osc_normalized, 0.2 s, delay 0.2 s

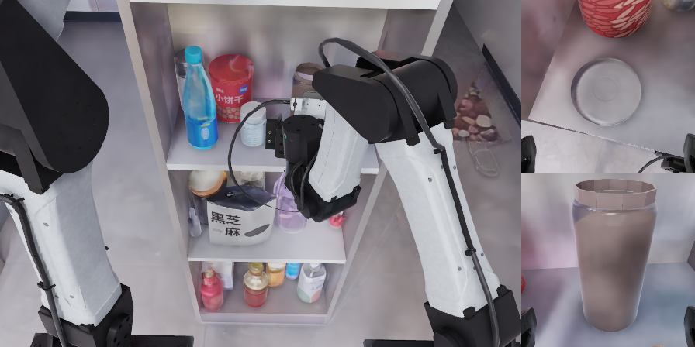R 466 -57 -282, 98 -9 -18, -9 -100 2, 95. L 406 138 60, 67 17 -72, 24 -97 -1, 95. Camera -156 36 283, 65 -1 -76, 1 -100 2

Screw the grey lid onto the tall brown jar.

[0.139, -0.029, -0.012, 0.000, 0.000, 0.000, -0.95, 0.092, 0.031, -0.086, -0.003, 0.009, 0.013, -0.94]
